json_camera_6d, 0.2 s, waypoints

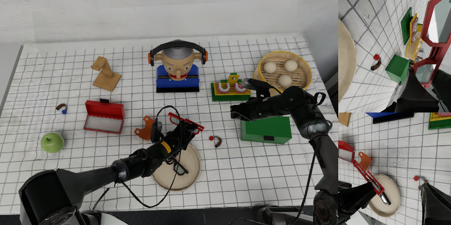R 217 7 743, -44 16 88, 90 10 43, 0. L 78 62 765, 67 -35 65, 18 -78 -60, 31. Camera 857, -3 -44 -90
{"right": {"position": [0.217, 0.007, 0.743], "rotation": [0.022, -0.981, 0.193, 0.897, 0.104, 0.429], "gripper": 0.000}, "left": {"position": [0.078, 0.062, 0.765], "rotation": [-0.717, -0.522, 0.462, 0.182, -0.780, -0.599], "gripper": 0.031}}

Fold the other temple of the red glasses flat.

{"right": {"position": [0.217, 0.007, 0.743], "rotation": [0.022, -0.981, 0.193, 0.897, 0.105, 0.429], "gripper": 0.000}, "left": {"position": [0.040, 0.057, 0.783], "rotation": [-0.768, -0.459, 0.446, 0.221, -0.844, -0.488], "gripper": 0.025}}
